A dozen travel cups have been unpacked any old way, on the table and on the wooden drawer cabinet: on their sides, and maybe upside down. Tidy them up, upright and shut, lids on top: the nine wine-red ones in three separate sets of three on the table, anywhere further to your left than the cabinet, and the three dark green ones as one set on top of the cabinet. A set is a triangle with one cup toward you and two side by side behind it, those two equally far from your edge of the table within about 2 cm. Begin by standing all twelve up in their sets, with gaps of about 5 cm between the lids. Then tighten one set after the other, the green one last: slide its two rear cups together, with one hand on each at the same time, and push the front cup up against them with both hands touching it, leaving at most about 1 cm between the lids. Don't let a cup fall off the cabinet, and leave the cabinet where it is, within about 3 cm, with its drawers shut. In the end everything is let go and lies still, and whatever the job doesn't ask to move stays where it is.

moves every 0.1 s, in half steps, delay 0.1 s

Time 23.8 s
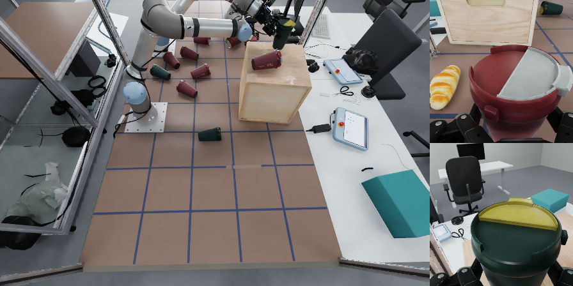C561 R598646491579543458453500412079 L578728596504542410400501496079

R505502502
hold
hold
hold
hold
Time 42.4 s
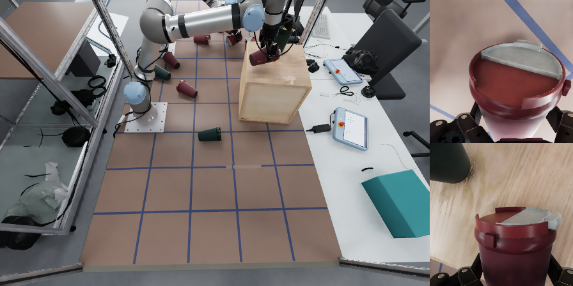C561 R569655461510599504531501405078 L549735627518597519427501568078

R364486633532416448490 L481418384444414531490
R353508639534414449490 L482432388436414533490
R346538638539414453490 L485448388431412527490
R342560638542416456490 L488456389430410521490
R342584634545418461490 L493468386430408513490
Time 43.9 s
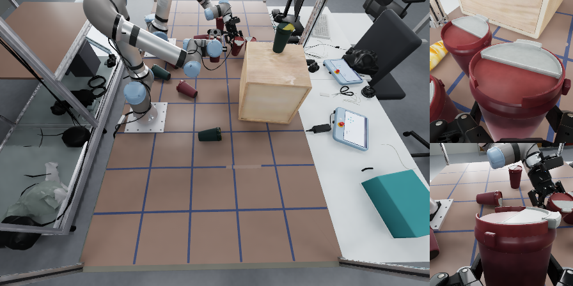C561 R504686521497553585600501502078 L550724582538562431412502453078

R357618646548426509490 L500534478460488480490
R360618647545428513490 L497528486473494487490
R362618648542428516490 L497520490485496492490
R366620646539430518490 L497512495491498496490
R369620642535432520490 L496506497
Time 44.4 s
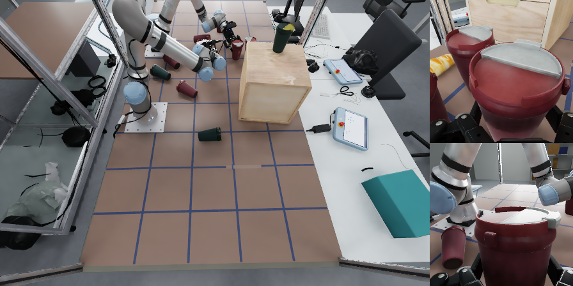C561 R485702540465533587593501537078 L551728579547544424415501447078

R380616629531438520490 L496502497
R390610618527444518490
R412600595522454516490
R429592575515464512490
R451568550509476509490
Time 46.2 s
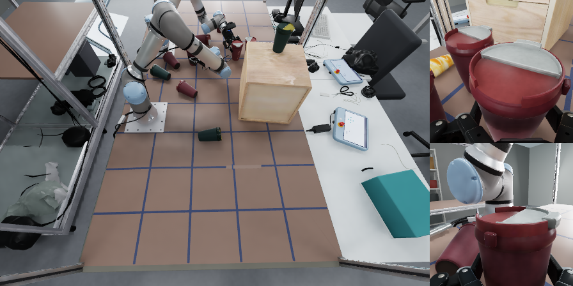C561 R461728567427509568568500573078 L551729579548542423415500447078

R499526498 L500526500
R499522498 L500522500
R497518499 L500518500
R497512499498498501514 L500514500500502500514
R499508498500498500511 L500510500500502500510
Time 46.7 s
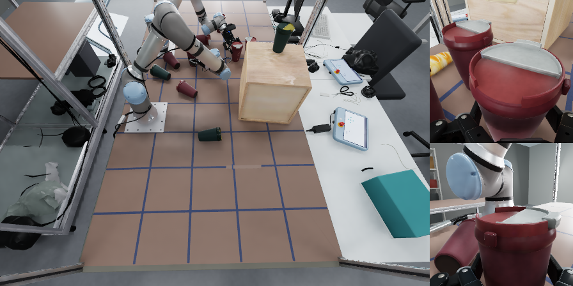C561 R461731567427509568568501573078 L551731579548542423415501448078

R499506498500498500511 L500506500500502500510
R502502499500500500511 L498504501498500501510
R529496474500500500510 L480486531499500503510
R557492448 L461470560501498502500
R584456418490500489500 L431462594518484513500
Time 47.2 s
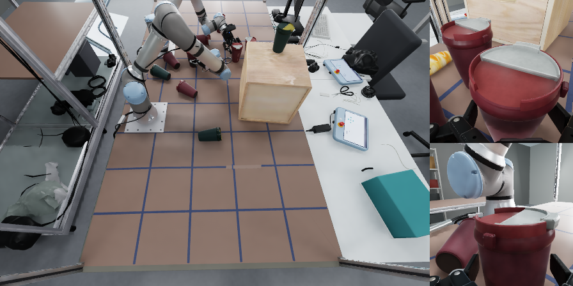C561 R461731566426509567567501574089 L550732580547543423414501448088

R602424398481498481500 L409456619535470525500
R603380390466498466500 L393464628552458540500
R600346388456498455500 L382470629565450552500
R588322392447500446500 L375474625571450563500
R578308394442502440500 L369474622572452569500
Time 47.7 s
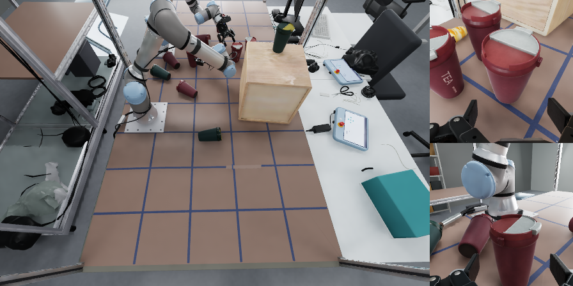C561 R475719552427525564566501575089 L538726596550563440423500436088

R572302395437504436500 L361470619570454574500
R569298394434508433500 L351466617567456578500
R567300391432512429500 L343460619564454580500
R566302385429516428500 L336458623558452582500
R567310382432520429500 L337464620552450583500
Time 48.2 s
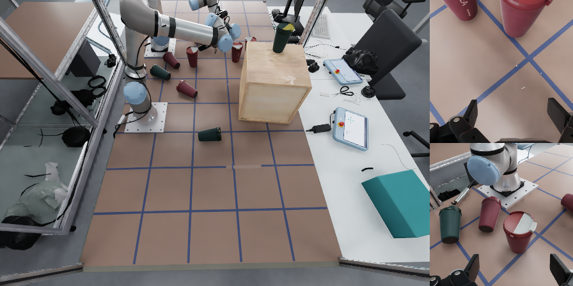C561 R485693538440561551567504574089 L520723612532591475439499421088

R568318379432522429500 L340472617548448583500
R583350385444514439500 L353488603539448579500
R596380390456506449500 L367502591534450575500
R595436410471496465500 L391522572525460561500
R589486427484490477500 L409540558519466551500
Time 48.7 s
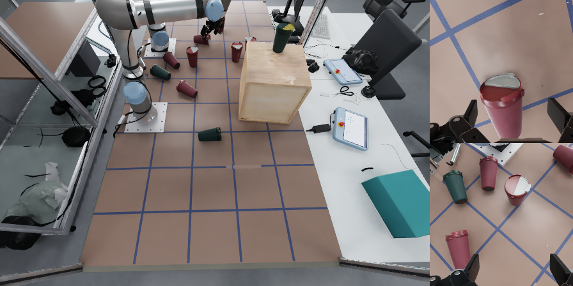C561 R496668520471591529574503567089 L497720629492600502463499407088

R565508451491490487500 L437536539511478535500
R541516470496494493500 L461528525507486521500
R523512484 L478516514504492512500
R512506492 L488508508503496505500
R506504495 L495504503
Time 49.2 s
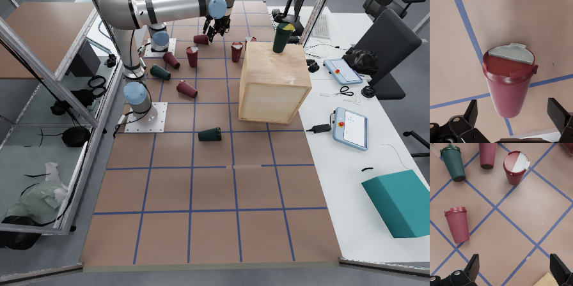C561 R506666512479595521572501570089 L486724636471596507476500403088

R503502496 L496502502
hold
hold
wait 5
L496522500
L489544501
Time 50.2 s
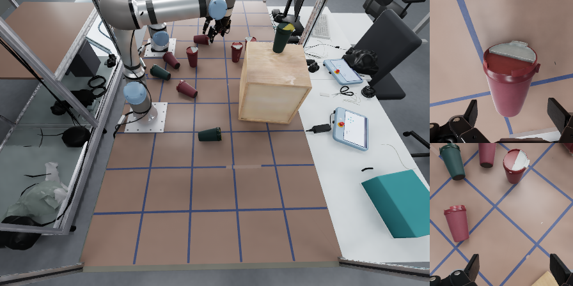C561 R507666511479596521572500570089 L485725637470595508477500403088

L483570502
L476588506500498500500
L474590507
L474588507
L476574506
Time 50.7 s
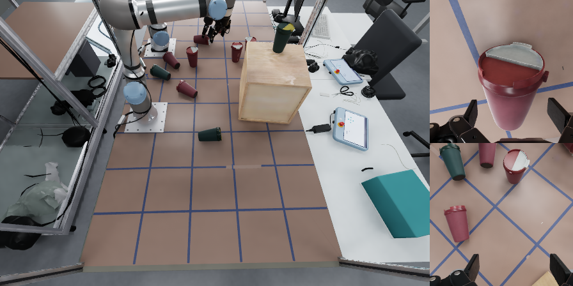C561 R507666511479596521572501569089 L482735637470595507477500403088

L480562506
L487542505
L491526505
L496512502500500500460
L498504501500500500460
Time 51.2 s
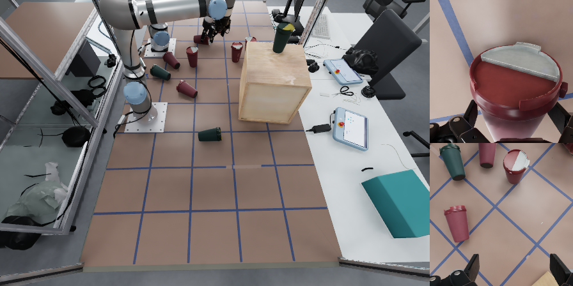C561 R507666511479596521572500570089 L480743637470595507478500403088

L500500500500500500460
hold
L503498501500500500460
L503498501500500500460
L503498501500500500460
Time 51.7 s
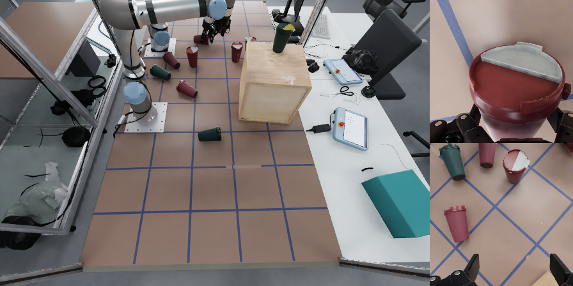C561 R507666511479596521572500570089 L480744637470595507477500403079

L502496499
L500496500
L500496500
L505466506496502488490
L510434511494506476490
L518412522486510451490
L525398532481516429490
L527396540476520414490
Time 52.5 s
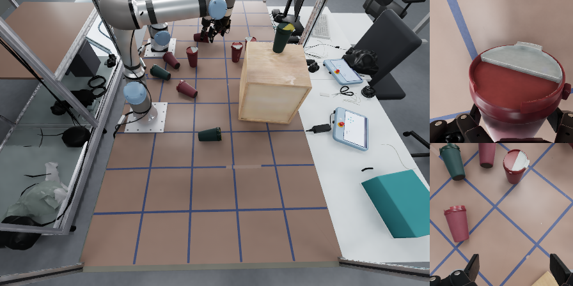C561 R507666511479596521572500570089 L480738639479598505476500403079

L528398546472522402490
L531406556470522398490
L531414565469522397490
L533434577466520396490
L537450589465518397490
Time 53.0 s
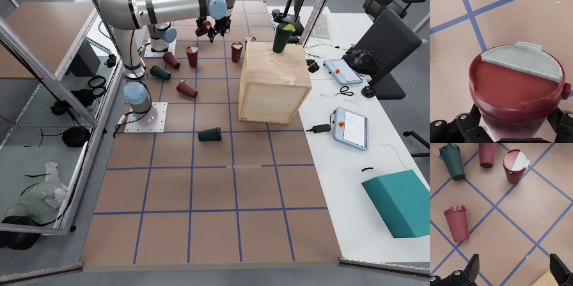C561 R507666511479596521572500570089 L484725646526596488465498406079

L538472591463514398490
L539486593462512400490
L537504584462510409490
L533516577464508417490
L528532562471506434490
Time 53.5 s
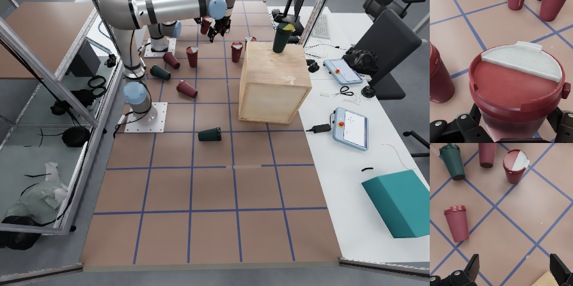C561 R507666511479596521572500570089 L490722657566567466455499411079

L522542552478504448490
L514536536485502467490
L509526522492502480490
L506514515494500489490
L505504509497500495490
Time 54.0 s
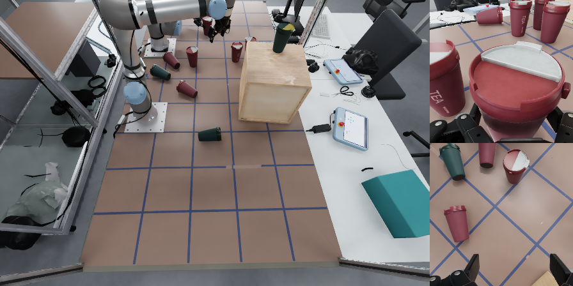C561 R507666511479596521572500570089 L492728664579544458453500412079

L503500505
L503496505
L502496504
L502496504
hold
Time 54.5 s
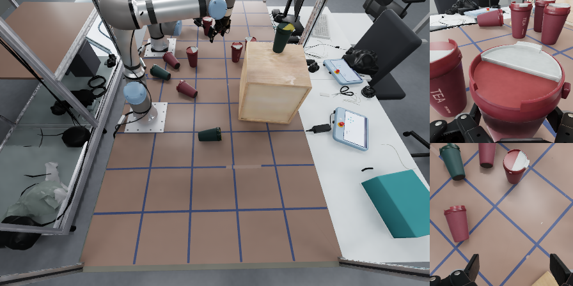C561 R507666511479596521572500570089 L493728665580542457453500412079

hold
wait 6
L499510498
L498518496
L498524496500502500490
L498526496
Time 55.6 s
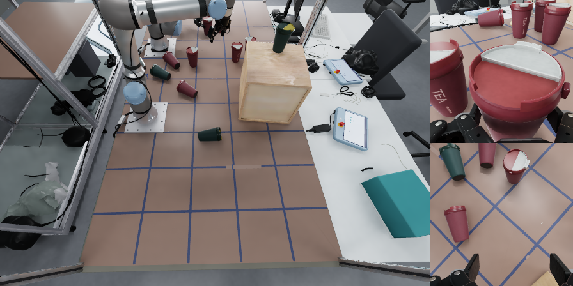C561 R507666511479596521572500570089 L493729665580543458453501412079

L499524498
L499518498
L501514497500502500514
L502508499500502500510
L500506500500502500510
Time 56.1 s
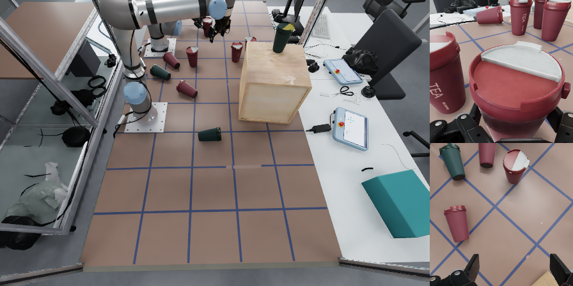C561 R507666511479596521572500570089 L493732665580543457452501412079

L500502500500500500510
L472486516500500500510
L446472530
L431444540501502502500
L424422544503502505500
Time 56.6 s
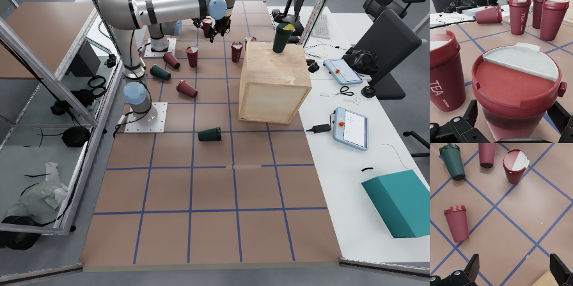C561 R507666511479596521572500570089 L490731666579543457452501412088

L464394521510508515500
L505372497515512521500
L566368466523522531500
L611370440529528535500
L649388423534538536500
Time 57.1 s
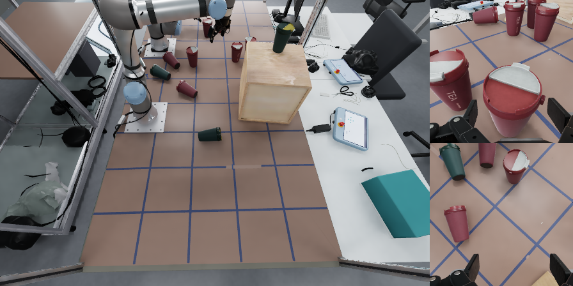C561 R507666511479596521572500570089 L487716668573552455447501415088

L675404412539544536500
L690430406542554534500
L699450402545560531500
L704472399548564527500
L706488398550568526500
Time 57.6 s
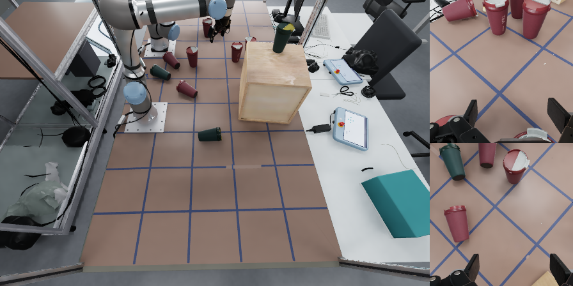C561 R507666511479596521572500570089 L512703656549573452427505432088

L706500394554570522500
L703508391555570519500
L702514385559570514500
L698518382562568511500
L699522379564564505500
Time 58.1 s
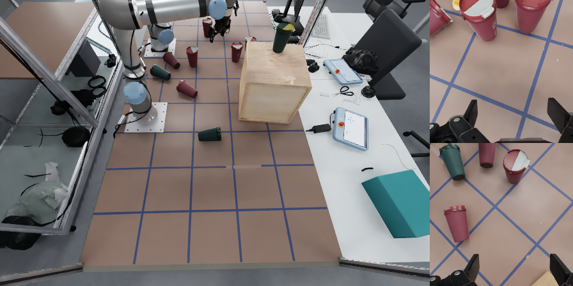C561 R507666511479596521572500570089 L543703641524589462407510464088

L698524378564562501500
L701530383563558496500
L704536386562556493500
L706544394560554489500
L710552401559554488500
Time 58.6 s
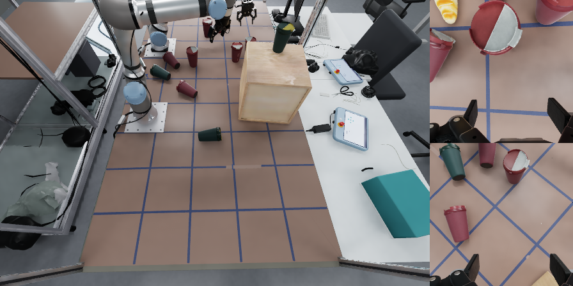C561 R507666511479596521572500570089 L572707624515598487401515500088

L710558410555552485500
L709564417552550482500
L693566430545546483500
L678568440540542482500
L647568453531534486500
